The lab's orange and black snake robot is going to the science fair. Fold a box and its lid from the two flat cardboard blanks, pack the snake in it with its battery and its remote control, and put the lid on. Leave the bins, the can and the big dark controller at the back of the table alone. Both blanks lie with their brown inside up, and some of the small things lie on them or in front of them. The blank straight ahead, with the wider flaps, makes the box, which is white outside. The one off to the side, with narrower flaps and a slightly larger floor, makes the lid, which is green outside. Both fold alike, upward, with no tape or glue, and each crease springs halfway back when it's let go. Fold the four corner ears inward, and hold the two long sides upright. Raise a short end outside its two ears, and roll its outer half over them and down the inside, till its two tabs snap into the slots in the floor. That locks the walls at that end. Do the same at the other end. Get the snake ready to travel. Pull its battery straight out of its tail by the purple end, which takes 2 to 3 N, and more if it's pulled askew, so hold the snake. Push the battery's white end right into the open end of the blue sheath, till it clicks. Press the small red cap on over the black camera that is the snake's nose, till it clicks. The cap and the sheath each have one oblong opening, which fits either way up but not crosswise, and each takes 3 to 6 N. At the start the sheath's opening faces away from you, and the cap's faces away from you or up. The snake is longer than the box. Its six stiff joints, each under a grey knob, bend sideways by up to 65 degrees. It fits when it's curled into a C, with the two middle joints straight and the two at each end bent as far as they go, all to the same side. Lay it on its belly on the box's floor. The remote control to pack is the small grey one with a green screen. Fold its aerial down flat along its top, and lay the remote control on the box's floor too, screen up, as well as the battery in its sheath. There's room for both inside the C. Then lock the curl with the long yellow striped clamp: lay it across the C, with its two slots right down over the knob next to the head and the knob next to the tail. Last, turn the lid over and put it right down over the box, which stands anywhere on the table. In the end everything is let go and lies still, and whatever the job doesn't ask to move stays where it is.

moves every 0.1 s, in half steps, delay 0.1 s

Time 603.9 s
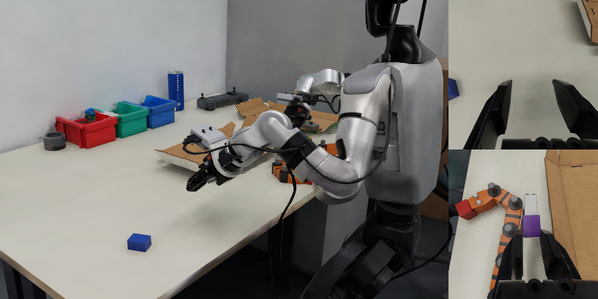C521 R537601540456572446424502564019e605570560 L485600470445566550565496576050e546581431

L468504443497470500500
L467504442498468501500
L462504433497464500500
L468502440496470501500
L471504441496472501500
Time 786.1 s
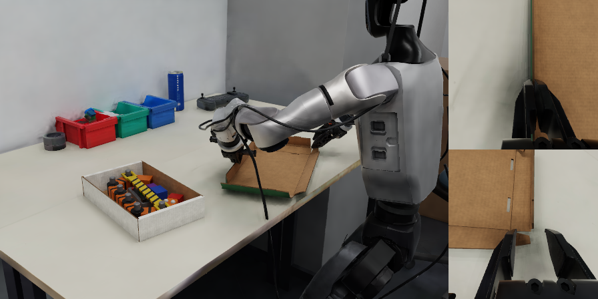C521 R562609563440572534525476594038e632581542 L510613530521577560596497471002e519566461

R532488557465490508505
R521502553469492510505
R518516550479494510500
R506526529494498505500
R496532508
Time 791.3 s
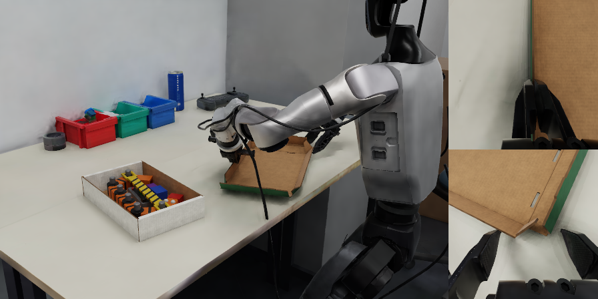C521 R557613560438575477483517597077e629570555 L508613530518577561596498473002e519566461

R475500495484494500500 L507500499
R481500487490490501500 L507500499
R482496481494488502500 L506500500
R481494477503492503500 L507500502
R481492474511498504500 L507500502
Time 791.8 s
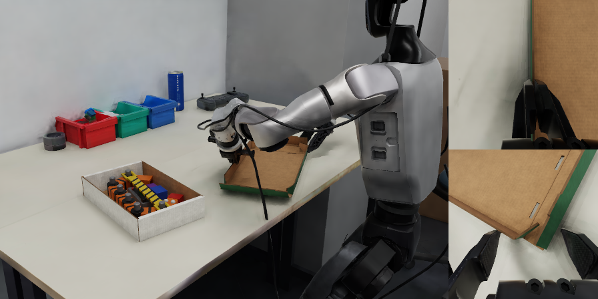C521 R554613559441574468479524595077e623570557 L508613529519578560596498473002e519565461

R480488470518498506495 L505500503
R480484470522498508495 L505500503
R476480471522496510495 L504500505
R470476468520494515500 L504500505
R469476466514490514493 L504500505
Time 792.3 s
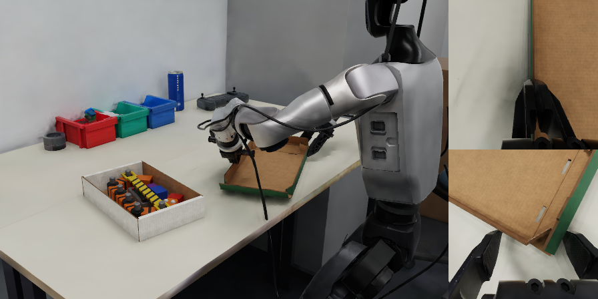C521 R553614556442579481480509598072e624572556 L508613529519578560596498472002e519565461

R469476466509488514494 L507500505
R469478466505488512500 L507500505
R468476465500488513493 L508500506
R468476465497486513493 L508500506
R466474463495484512500 L509500508
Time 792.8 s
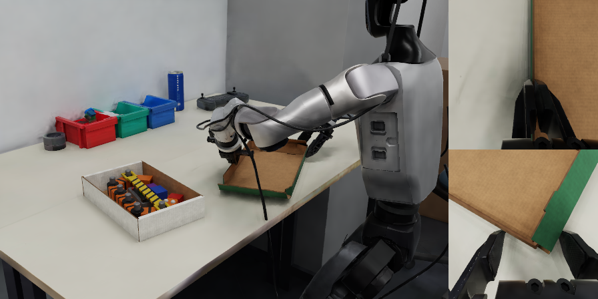C521 R552613553442580486477500597062e623572555 L508613528518578560596498473002e519565461

R467474467495486512500 L509500508
R471476472495488512493 L512498508
R473478473496490514493 L512500508
R472478476496490514495 L512500508
R472478476496492514500 L512500508
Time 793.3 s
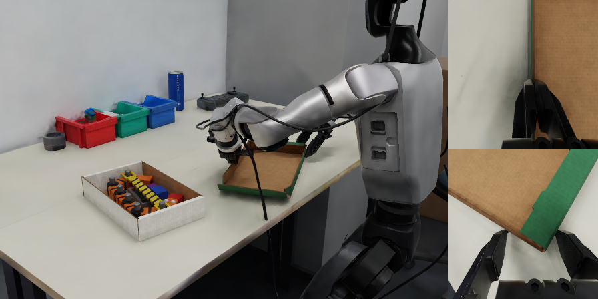C521 R551612551443580484475501597059e622572556 L507613528518578560596499473002e519565461

R472478476496492514500 L512500508
R472478476496492514500 L512498508
R472476476496492514506 L512500508
R472476476496490514500 L512500508
R472478476496490514500 L512500508
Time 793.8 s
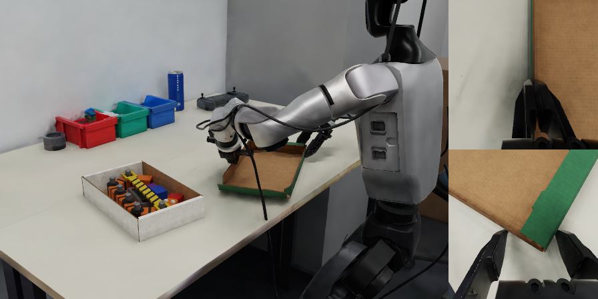C521 R551613551443581485475500597059e622572556 L507613528518578560596499473002e519565461

R472476476494490515500 L512500508
R472476476493490514500 L512498508
R472476476493490514500 L512498508
R472476476493490514500 L512500508
R472478476494492515500 L512500508
R472478476494492515500 L512498508
R472472479478490511500 L512498508
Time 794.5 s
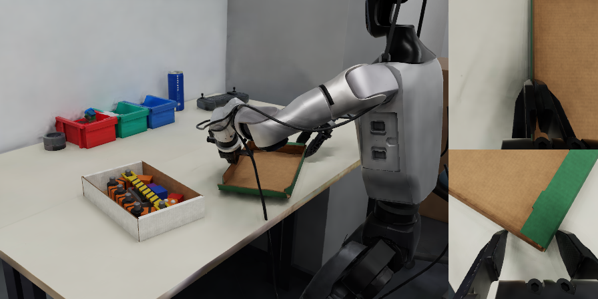C521 R551613551443581485475500597059e622572556 L507613528518578560596499473002e519565460

R473466481464488507500 L512500508
R473462481451490504500 L512500508
R476462481450492506500 L513498510
R476464481448498510500 L513500510
R475466482449504514500 L512500508
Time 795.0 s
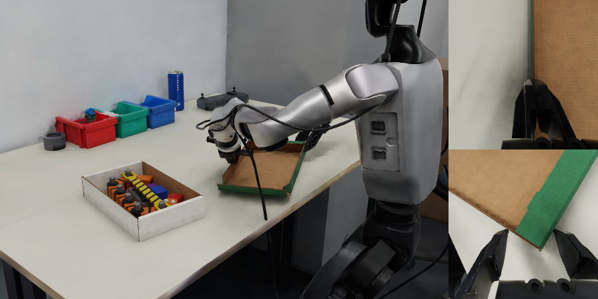C521 R550610552446577466475524594057e619571558 L507613528518578559596499473002e519565460

R472466485450510518505 L513500510
R470466489451512520500 L513500510
R470464489453514519504 L513498510
R473464486452514517500 L513498510
R477470485455520515505 L513500510
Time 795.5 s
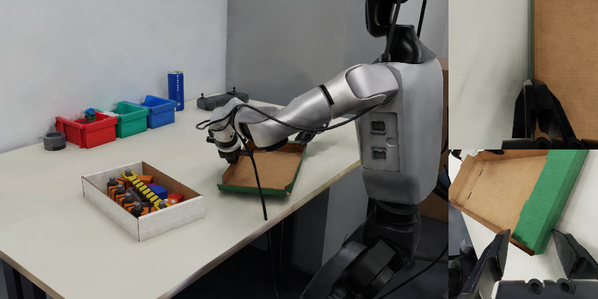C521 R548608554437561453485550585053e619573557 L507613528518579559596498473002e519565460

R479474484458524515500 L513500510
R479474484462528517504 L513498510
R479474484463530515500 L512498511
R479472484463530515504 L512500511
R477470485466528515500 L511500509
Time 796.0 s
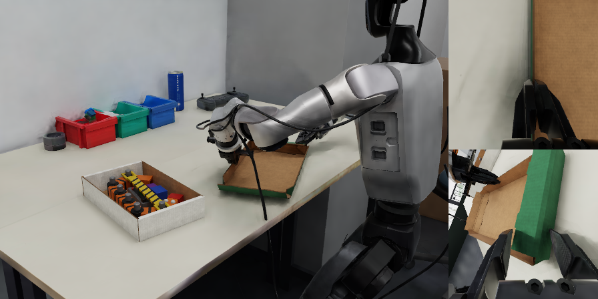C521 R547608556422548459504568573046e621578552 L508613528518579559596498473002e519565460

R479470484466528515490 L511498509
R479472484467528517494 L511498509
R479470484467528517495 L511500509
R479472481467528517500 L511500509
R480476480485516507494 L511498509
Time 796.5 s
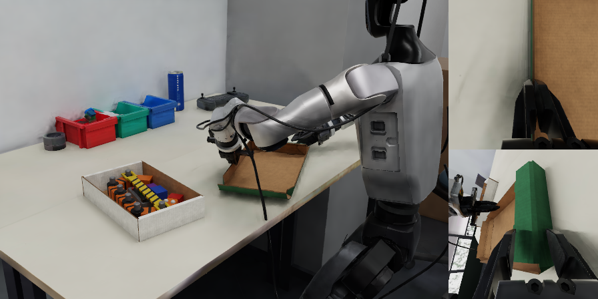C521 R546608559410537478521582554038e623585544 L508613528519579559596498472002e519565460

R479480478503504497495 L511500509
R481484477518494487494 L511500509
R481488477524492485495e492496512 L508498509
R482490476528488484494e490492516 L508498509
R484494477530486483500 L508500509
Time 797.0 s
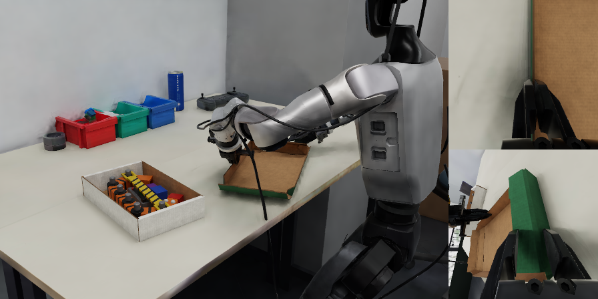C521 R544607559414551489533569564030e622586543 L508613528519578559596498472002e519565461

R485500479531482484500 L505498509
R489504478533480483500 L505500509
R492510481536478483500 L505500509
R493512482536478483500 L504498507
R494522487537482482500 L504498507
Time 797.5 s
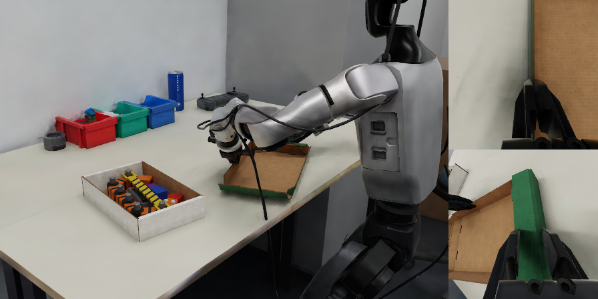C521 R542607559422563497532544584028e620584546 L508613528519578559596498472002e519565461

R496528493537488479500 L504500507
R498532494537492479500 L504500507
R499534498540494479500 L504500507
R500526497527496485500 L504500507
R498522501525496487500 L502500506
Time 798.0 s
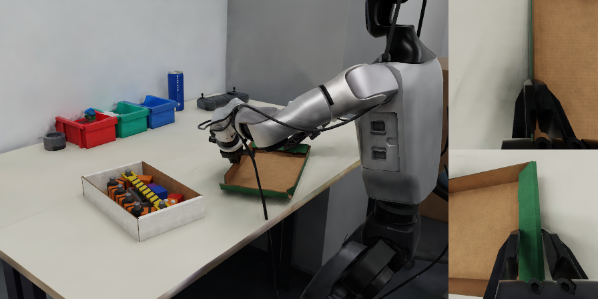C521 R541611559430570511532518593028e618584547 L509613529521578559596497471002e519565461

R496516501527496488500 L498498504
R494514500524496491500 L497500503
R497510497513496494494 L496500501
R498506494505498496494 L496500501
R499504496500498497495 L496500501
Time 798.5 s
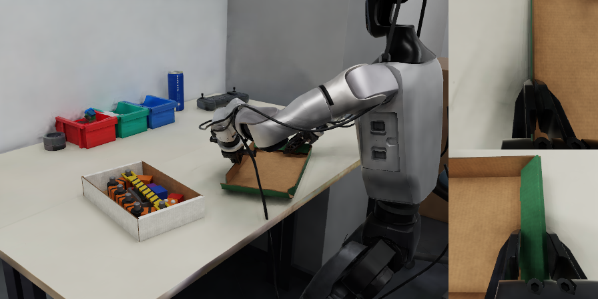C521 R541614560434572521532502595026e616584547 L510613529521577560595497470002e519565461

R500504500 L496500501
R500504503499496498490
R500504506500496497490
R501504507502498499484 L496500498
R502504509500498497484 L495500497
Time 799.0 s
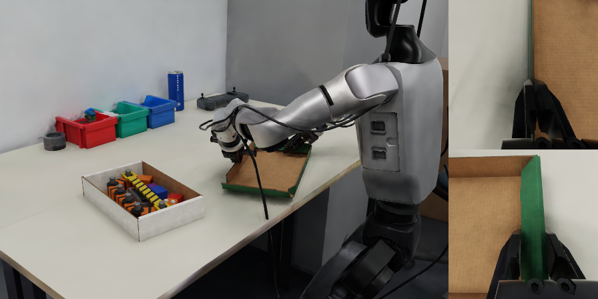C521 R541614561434572520531502595025e616584548 L510613530521577560596497471002e519566461

R501504507502500499476 L495500497
R502504506502500496476 L496500498
R502502506503500497476 L496500498
R502504506 L497500497
R502504506 L497500497
R502504506 L497500497
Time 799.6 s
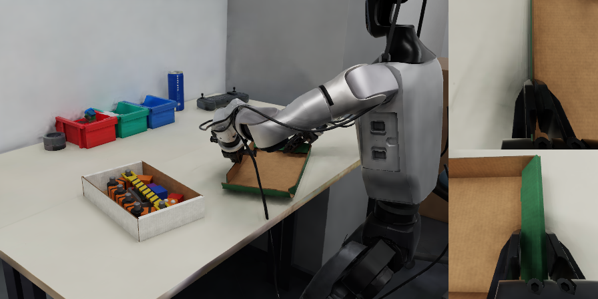C521 R541614561433572519530503595024e616583548 L510613530521577560596497471002e519566461

R504504505
R504502505
R504502505
R504502505
R504502505
R504502505
R503502503
R503502503
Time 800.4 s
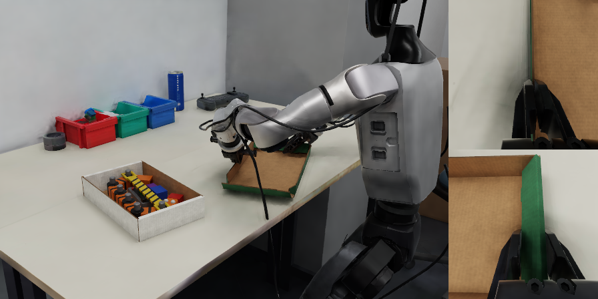C521 R541614561433572519530502595023e616583548 L510613530521577560596497471002e519566461

R501500504
R500498500500500500489
R499500498500500500492
R499500498500500500492
R499500498500500500492
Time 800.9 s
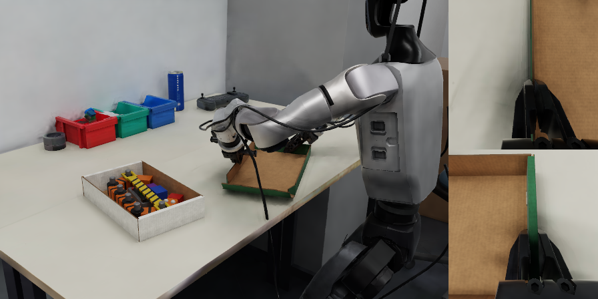C521 R541615562434572520531501595009e616583548 L510613530521577560596497471002e519566461

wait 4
R500498497500500500518
R500500497500500500518
R499498496497498500513
R495500488496496501500
R495500488496496501500
R495500491
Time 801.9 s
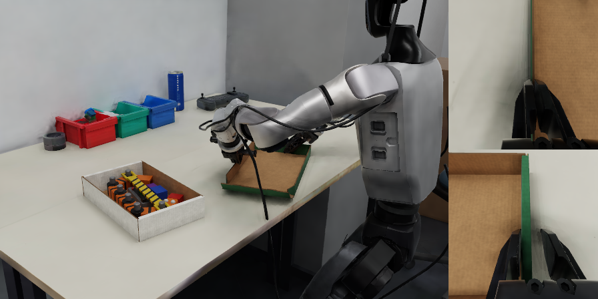C521 R542615563435573523532499595025e616583549 L510613529521577560596497471002e519566461

R495498491
R496468493498486504500
R496438493498472504500
R496436495500474506500
R500458487501470504500
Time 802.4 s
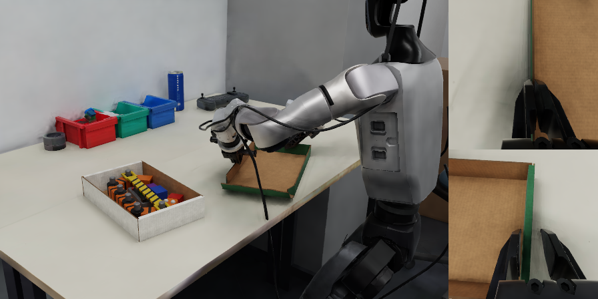C521 R542610563433573515522500598025e617579552 L510613529521577560596497471002e519566461

R505478478500462503500
R506482479504456502500
R502486477504456502500
R504488476503456500500
R505490478503456500500
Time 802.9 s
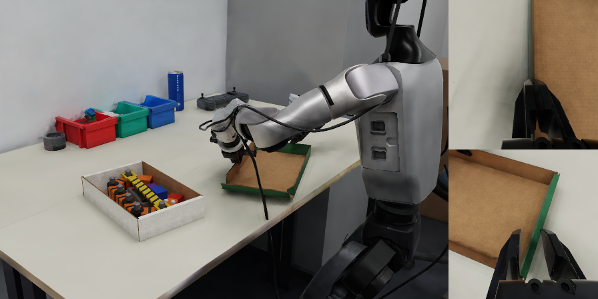C521 R544606557433574494492501600025e620571557 L510613529521577560596496471002e519566461

R507492481504456502500
R509494482504456502500
R507492484504456502500
R507492484506456500500
R508494485506456500500
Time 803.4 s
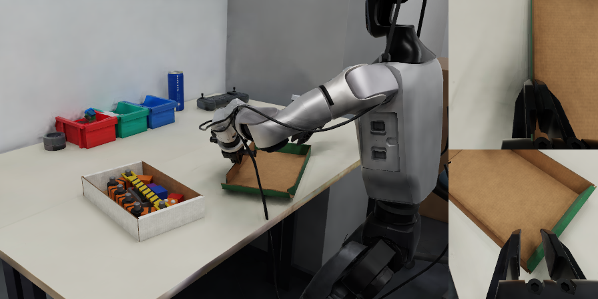C521 R547605550439574471459502591025e621565560 L510613529521577560596496471002e519566461

R510494484506456500500
R511494485506456500505
R511494485506456500505
R513494487504458499500
R510494487504458499500
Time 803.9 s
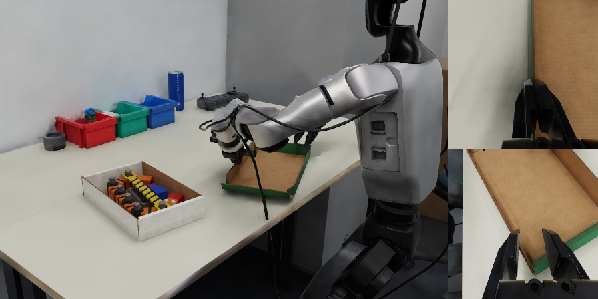C521 R551604544455575452428502569029e618563562 L510613529521577560596496471002e519566461

R510494484504456499500
R510496484506456500500
R511496485506456500500
R511494485506456500500
R508508491503466500500
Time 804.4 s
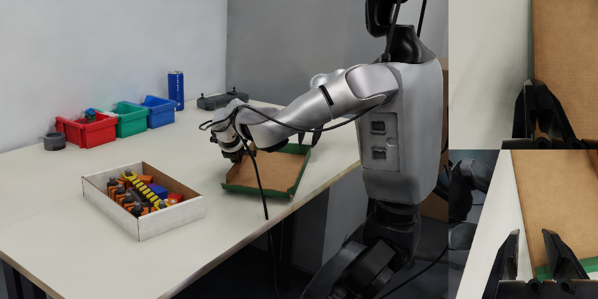C521 R554604540473576441410503544029e614563562 L510613529521577560596496471002e519566461

R505522493503476500500
R501538502503488503500 L498498501500500500527
R497548505503496503500 L498500501500500500527
R496532508 L502466496502502499518
R495512509e494494502 L501436492
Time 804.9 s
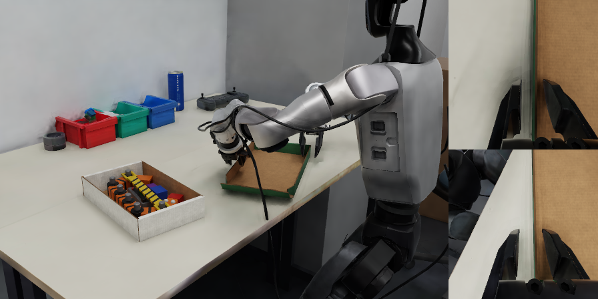C521 R556611537483577438405504531029e611566561 L509613528519578559596497472027e519565460

R496500508e498488504 L504426492
R495496504500500503470 L512450477507488496500
R494494502500500503470 L515476459510472497500
R492492506501502504484 L519486448513464500496
R494494505 L521482454516464500500
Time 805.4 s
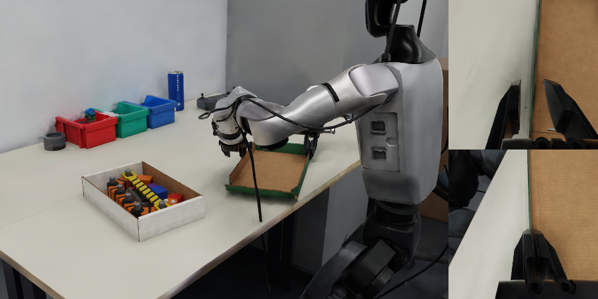C521 R556612538483577439405503530002e611565562 L508605521512577562599498484027e519561451

R499496493501518502500 L520478455517464501493
R503498482501532502500 L517476455517462501495
R508498469500542500498 L515478453515462503492
R506498469500544500498 L514476454517462504494
R506498469500544500498 L511474457518462503493
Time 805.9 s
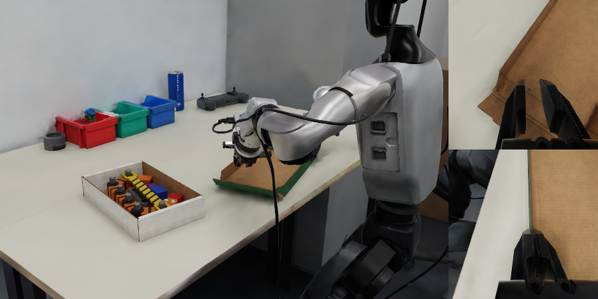C521 R556612535471578444412502548002e616564561 L512606507491573567599499515016e528561434

R505498472500542500498 L509474461518464503495
R507498481500528500498 L505476478514476504500
R507500484500524500498 L503476485514480504500e532500473
R506502485500522500498 L503484482511482504500e532502476
R507502484502520499498 L506492476508482501500
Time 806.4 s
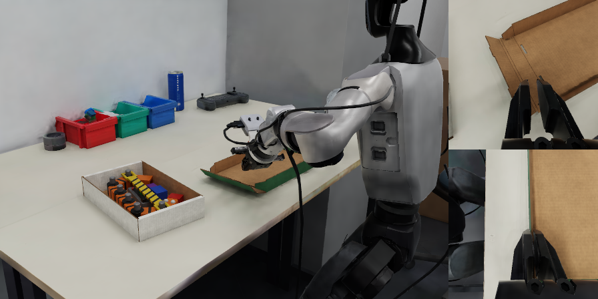C521 R557612531457577454428501570002e622564560 L513603498474568568593499537010e536558424

R507500486502516499498 L503488485507486505500
R507502489500512500498 L503490487505488503500
R507502486499516498498 L502494493504494502490
R507504484499520498498 L503496497503498500490
R510502481500524497498 L504500499
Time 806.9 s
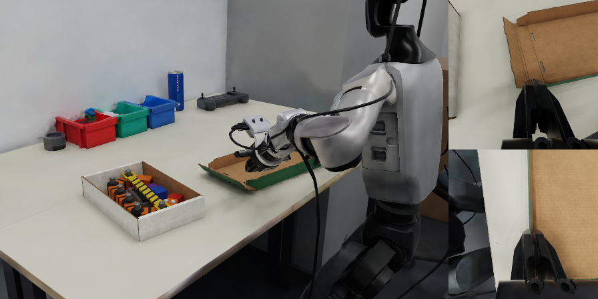C521 R557612529450577461438501579002e624566559 L513602495466565568589499546001e542558421

R511502483500520497498 L507502499
R508502488500512497498 L507502499
R508504494 L507502499
R506504495e503494503 L504502499
R506506495
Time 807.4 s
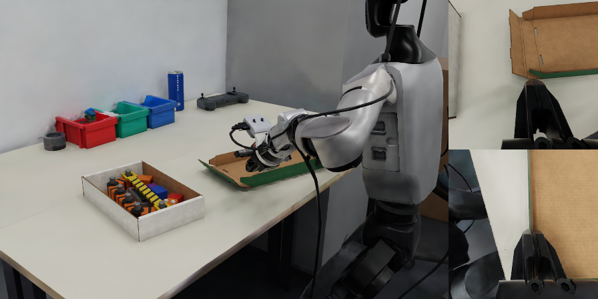C521 R557611527446578467448500585002e625568557 L514602495466565568589499546000e542558420

R508506494
R508506494
R506504495
R506504498
R504504499
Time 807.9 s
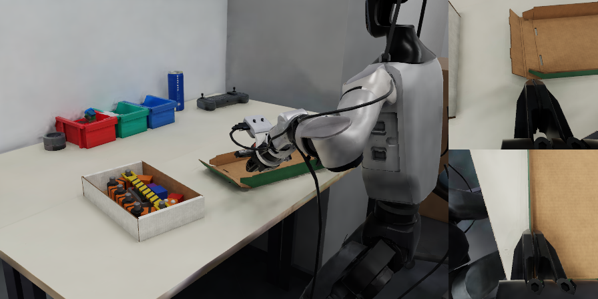C521 R558612527447578467448501585002e625568557 L514602495466565568589499546000e542558420

hold
hold
hold
hold
L506522498486504493500
L510544497474508488500
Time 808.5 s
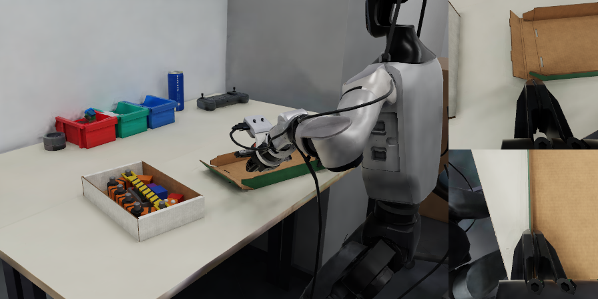C521 R558612527447578466448501585002e625567558 L514602495466565568589499545000e541558421

L505564503477506488500
L501574507487500490500
L494556524491498495500
L484530537493500501500
L478502539493502501500
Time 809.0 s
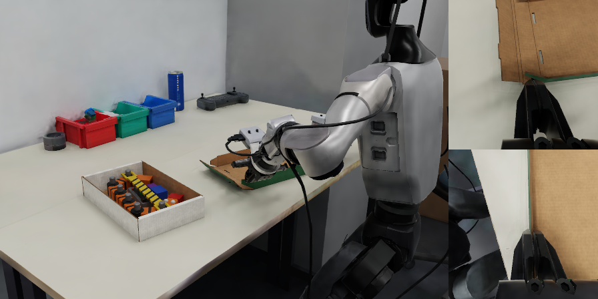C521 R558612527447578466447501585002e625567558 L513611502471572564590499543000e534565429

L475488532495500497500
L466478537495500497500
L458478546
L462486539
L464498541495498497500
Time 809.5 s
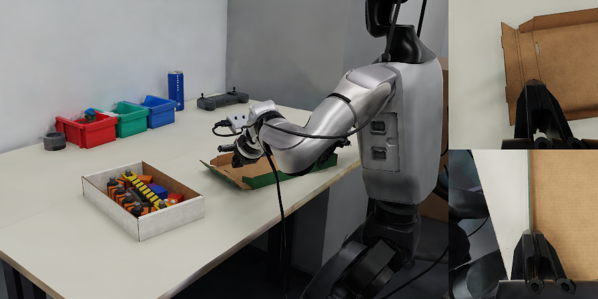C521 R558612527447578466447501585002e625567558 L505606511471572563591499542000e527568439

L462504551
L455502564
L462504539
L462504539
L457500552
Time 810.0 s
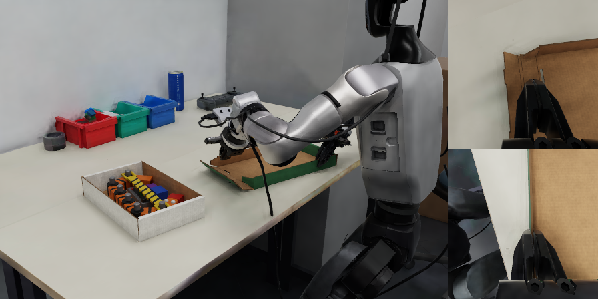C521 R558612527447578466447501585002e625567558 L498607523473574562590497543000e522569452

L450496568
L458498543
L464516535
L465530540
L484528524
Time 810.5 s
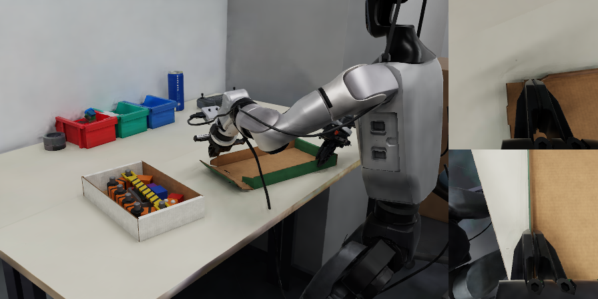C521 R558612527447578466447501585002e625567558 L492611535474575561590496543000e520569463

L499522490501498507500
L525512468
L542510460
L548490452493502498500
L542450460
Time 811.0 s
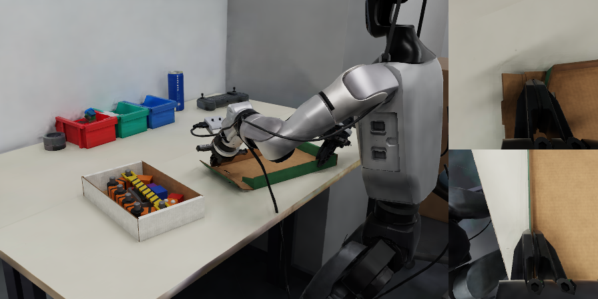C521 R558612527447578466447502585002e625567558 L494615529471575560590499544000e522571459

L521420451505502503500
L510424434
L492448428507498502514
L481468437510498502505
L471478444511496504500
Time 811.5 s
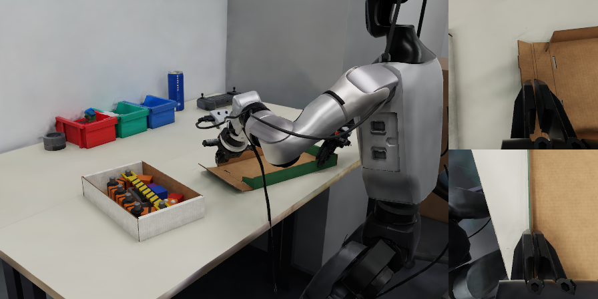C521 R558612527447578466447502585002e625567558 L497606511471575559589498546007e524566443

L472478466509498505500
L475492474508496506505
L479506475507496505506
L477510470505496506506
L481508487504498507505
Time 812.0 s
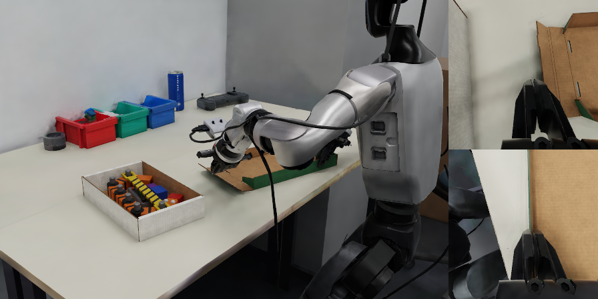C521 R558612527447578466447502585002e625567558 L494608502469573561588497548003e528564435

L486510499502498506500
L492514506
L495516504
L494514502
L496512501
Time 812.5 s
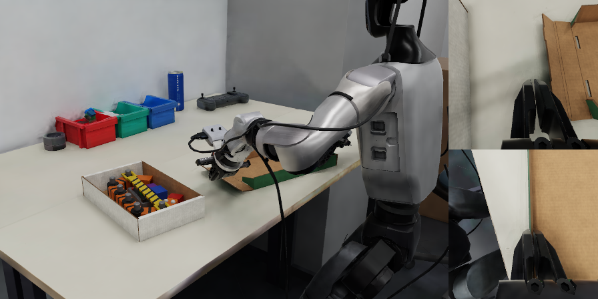C521 R558612527447578466447502585002e625567558 L493611502468572562587497549004e529566435

L496512501
L497512503
L494508502
L494502502
L494498500
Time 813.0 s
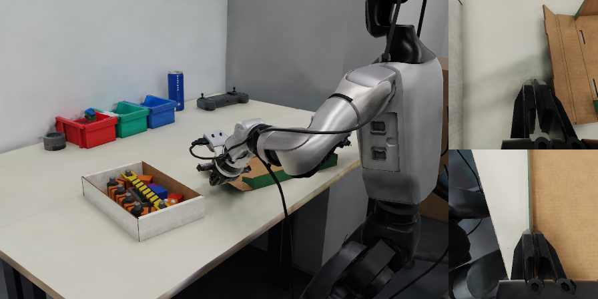C521 R558612527447578466447502585002e625567558 L493614502468572561587497549004e529568435

L496496501
L494494502
L494494502
L494494502
L496496501
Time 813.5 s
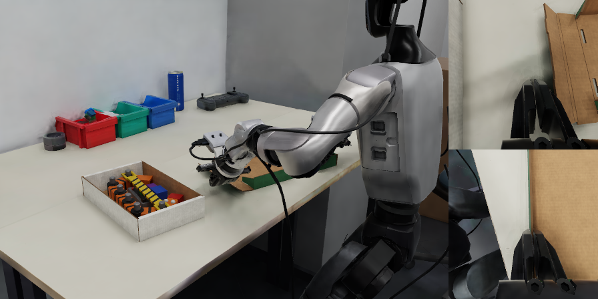C521 R558612527447578466447502585002e625567558 L493615502467572561587498549004e529568435

L497496503
hold
hold
hold
L503500500510498487500
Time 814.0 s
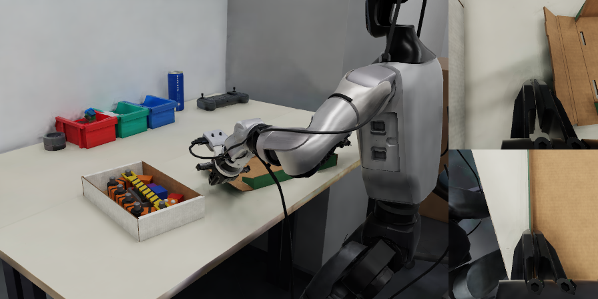C521 R558612527447578466447502585002e625567558 L493614502467571562587498549004e529568435

L505500503521496475500
L508500506527492464500
L511500507530492461500
L511502507529492460505
L509500505530492461505
